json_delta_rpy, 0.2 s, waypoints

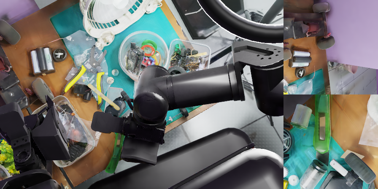R 262 -2 13, 0 0 -100, 76 -66 0, 39. L 465 213 180, 80 -16 -59, -19 -98 0, 105. Camera 168 58 1246, 16 -9 -98, -51 -86 0

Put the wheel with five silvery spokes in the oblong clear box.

{"right": {"position": {"x": -0.3, "y": 1.5, "z": 25.1}, "rotation": {"roll": -0.9, "pitch": 0.6, "yaw": -1.6}, "grip": 0.00}}
